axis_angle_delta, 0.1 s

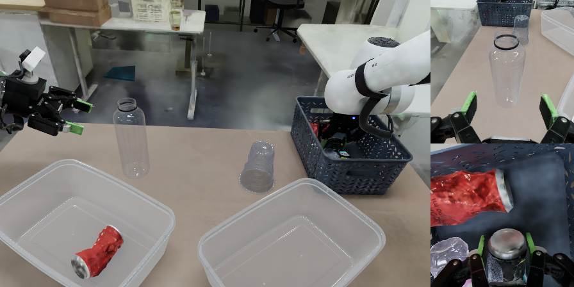R 641 -384 27, 17 -2 -98, -11 -99 0, 54. L 515 288 170, 8 -91 -41, -100 -9 1, 83. Camera -83 20 573, 79 -5 -61, -1 -100 6

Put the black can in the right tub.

right position: -0.2 0.0 0.3; gripper: 1.4
left position: 0.0 0.0 0.0; gripper: 8.4
